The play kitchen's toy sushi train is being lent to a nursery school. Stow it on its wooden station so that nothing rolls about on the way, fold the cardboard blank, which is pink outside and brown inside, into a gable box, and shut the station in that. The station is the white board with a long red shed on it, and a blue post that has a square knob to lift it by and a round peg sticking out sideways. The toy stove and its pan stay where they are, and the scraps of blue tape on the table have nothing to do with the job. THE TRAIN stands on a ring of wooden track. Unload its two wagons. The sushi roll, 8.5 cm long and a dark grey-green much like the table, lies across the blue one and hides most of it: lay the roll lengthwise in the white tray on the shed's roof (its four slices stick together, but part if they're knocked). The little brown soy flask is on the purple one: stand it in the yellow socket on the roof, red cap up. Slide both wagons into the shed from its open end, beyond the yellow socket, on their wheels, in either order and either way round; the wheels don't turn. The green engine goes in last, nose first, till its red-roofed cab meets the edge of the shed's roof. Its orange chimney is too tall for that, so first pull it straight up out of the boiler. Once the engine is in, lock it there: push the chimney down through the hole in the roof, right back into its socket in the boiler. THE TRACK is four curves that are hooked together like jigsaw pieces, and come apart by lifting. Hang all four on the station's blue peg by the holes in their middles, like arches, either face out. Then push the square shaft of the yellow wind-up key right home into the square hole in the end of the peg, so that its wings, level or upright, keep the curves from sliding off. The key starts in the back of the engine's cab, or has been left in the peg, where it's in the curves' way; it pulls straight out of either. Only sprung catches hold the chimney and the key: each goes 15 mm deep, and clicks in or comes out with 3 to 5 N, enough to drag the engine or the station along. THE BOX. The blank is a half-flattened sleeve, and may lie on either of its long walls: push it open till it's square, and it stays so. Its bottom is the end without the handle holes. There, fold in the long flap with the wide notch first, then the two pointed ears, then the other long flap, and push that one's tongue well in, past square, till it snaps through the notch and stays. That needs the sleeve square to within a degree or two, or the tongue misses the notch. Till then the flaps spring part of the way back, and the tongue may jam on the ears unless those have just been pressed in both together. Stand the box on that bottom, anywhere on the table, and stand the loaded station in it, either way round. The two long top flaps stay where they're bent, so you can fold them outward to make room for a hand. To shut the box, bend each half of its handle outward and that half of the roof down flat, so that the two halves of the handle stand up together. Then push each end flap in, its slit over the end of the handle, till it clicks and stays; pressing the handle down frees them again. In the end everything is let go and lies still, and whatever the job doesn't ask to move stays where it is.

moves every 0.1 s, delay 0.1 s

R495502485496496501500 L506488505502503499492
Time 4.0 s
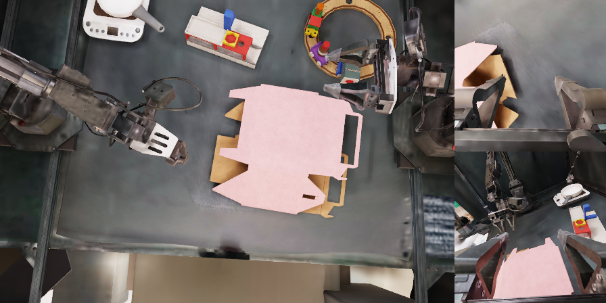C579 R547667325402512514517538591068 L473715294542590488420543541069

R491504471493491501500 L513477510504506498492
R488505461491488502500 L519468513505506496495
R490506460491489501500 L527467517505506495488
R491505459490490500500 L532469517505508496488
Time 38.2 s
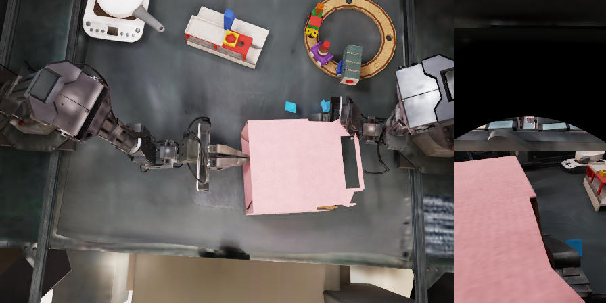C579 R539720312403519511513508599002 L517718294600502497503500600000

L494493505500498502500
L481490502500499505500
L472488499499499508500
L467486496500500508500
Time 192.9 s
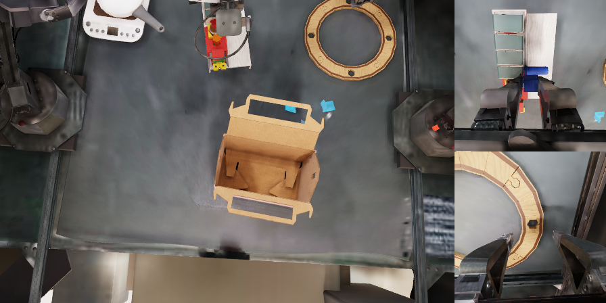C579 R581723400500600501506499600054 L503698371501600503600499508017

L509496493500512499490
L511495492500513500490
L510496492500511500490
L509495492500512499490
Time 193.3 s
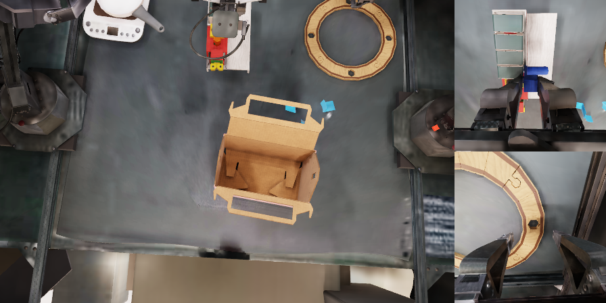C579 R581723400500600501506499600054 L505698369501600503600499494017

L509492494501514499490
L507492495501511499490
L505495495501506499490
L504497496
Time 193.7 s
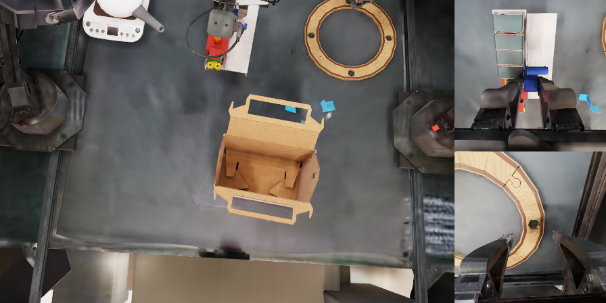C579 R582723400500600501506499600054 L506696368502600502598498481017

L504498497
L503497497
L503497497
L503497497
L502498498
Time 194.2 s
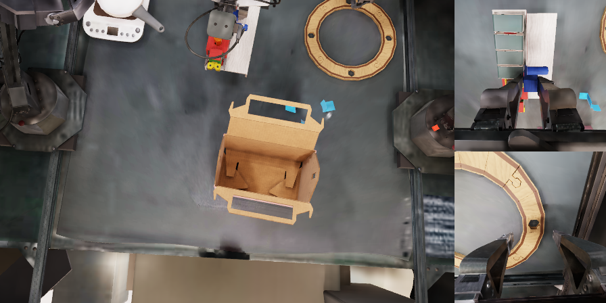C579 R582723400500600501506499600054 L507696367502600503598498479017

hold
hold
L501498501
hold
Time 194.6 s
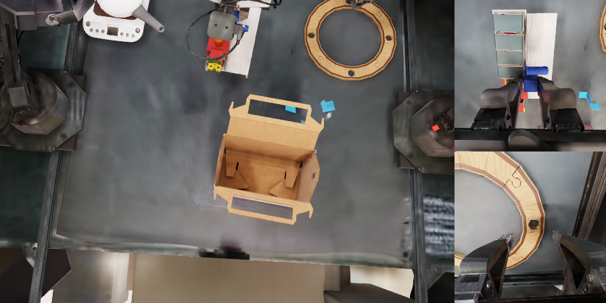C579 R582723400500600501506499600054 L507696367503600503598498479017

hold
hold
hold
R499508502
R498516504501499501500
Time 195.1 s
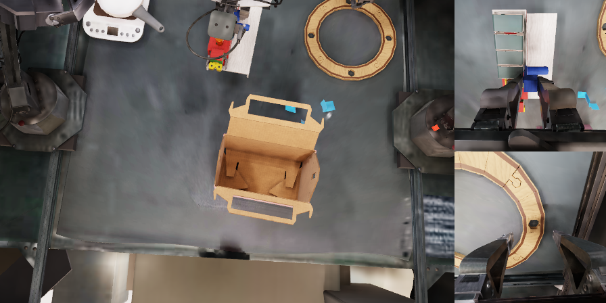C579 R581724400500600501506499600054 L507695367503600503598498479017

R499520502
R501521499
R502517495498499499500
R503513494
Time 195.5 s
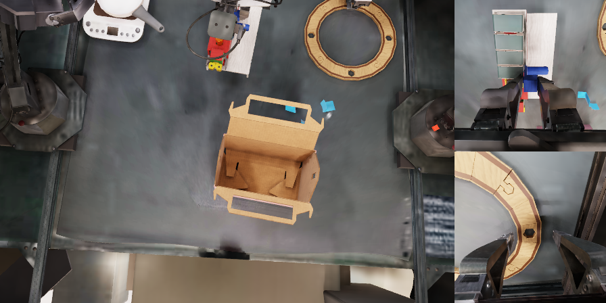C579 R581729401499600503506497600054 L507695367503600503598498479017

R503508494
R503505495
R503503496
R503504496
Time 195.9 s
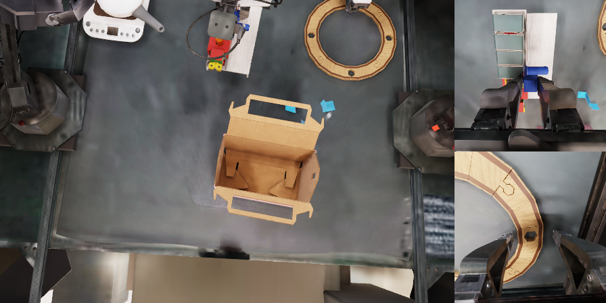C579 R581731401500600502506498600054 L507695367503600503598498479017

R502503496498500499460
R501502497499500500460
R501502498499500500460
R501502498499500500466
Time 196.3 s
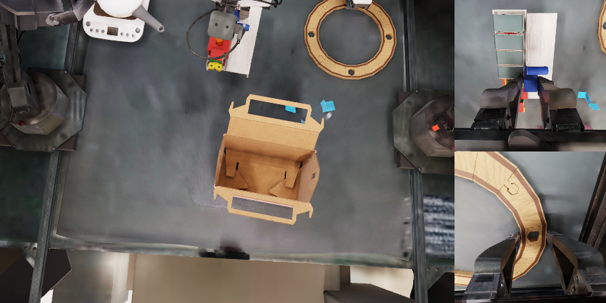C579 R581731401500600501505499600035 L507695367503600503598498479017

R501502498499500500466
R501502498499500500466
R502495496498500499490
R504488494497500498490
R502471496498500499490
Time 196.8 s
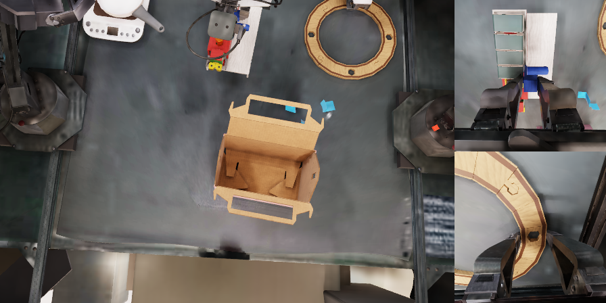C579 R582731400501600500505500600035 L507695367503600503598498479017

R499456502501499500490
R490455506509495503490
R484463506515491505490
R480475500518487506490
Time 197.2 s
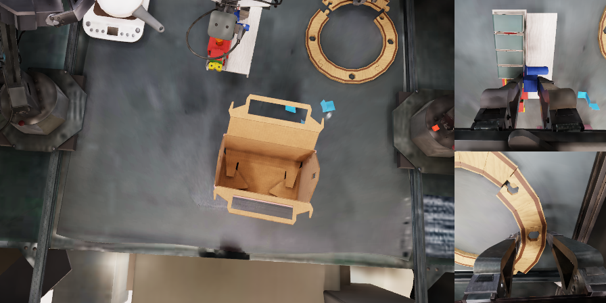C579 R582721399501600502503498600035 L507695367503600503598498479017

R480484492518485506490
R481488490518484506490
R482488490518485506490
R482489489517485507490
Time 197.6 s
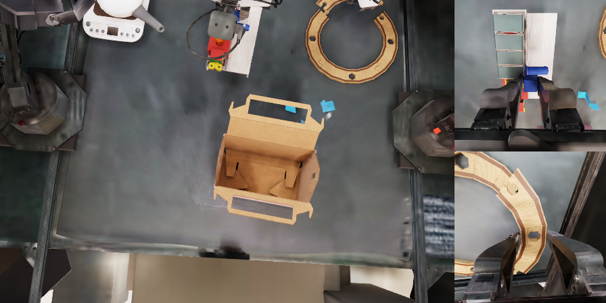C579 R575716397493597522486477596035 L507695367503600503598498479017

R481489488517484507490
R481489489516485508490
R481491488516485508490
R481490488516485508490
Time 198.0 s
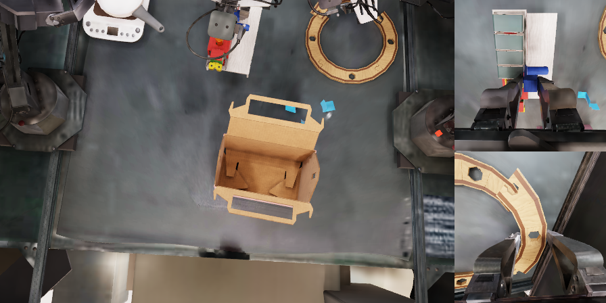C579 R569714392480590538471457586035 L507695367503600503598498479017

R480490487515484508490
R480490486515484509490
R480491485515484510490
R479490485514484510490
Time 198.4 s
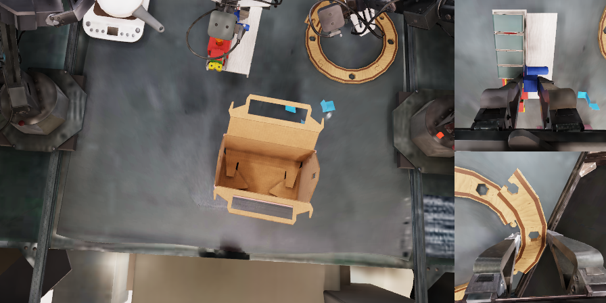C579 R563712388464580549460440569035 L507695367503600503598498479017

R479490485514485510490
R479490484513485511490
R479490483512484512490
R477491481512484512490
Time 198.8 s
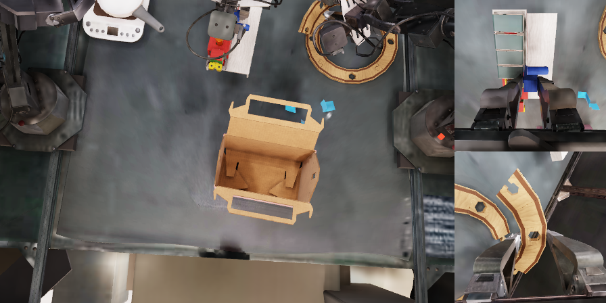C579 R557709383447566553456425549035 L507695367503600503598498479017

R477490481512484512490
R477492480511484513490
R477494480509484513490
R477494479508484514490
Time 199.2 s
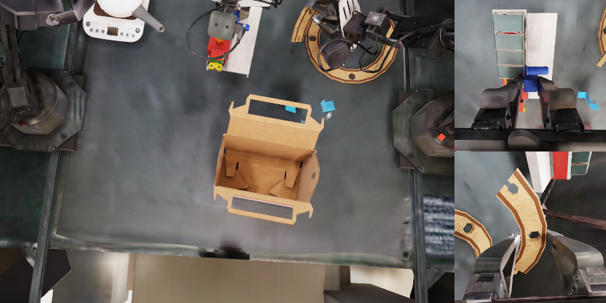C579 R549706377428549550460413528035 L507695367503600503598498479017

R477494479508485514490
R478494479507485515490
R478494478505485515490
R478493477504485517490
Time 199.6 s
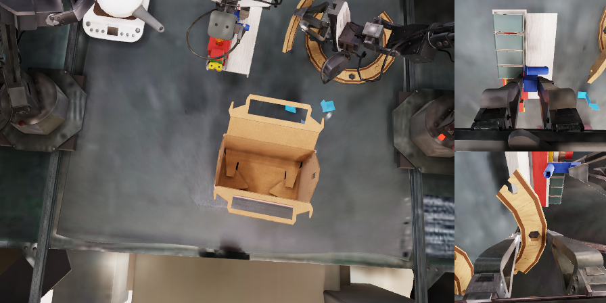C579 R541703371413530539472405511034 L507695367503600503598498479017

R479494477504486517490
R478492481503487518490
R475490483502487519490
R473496491501492513490
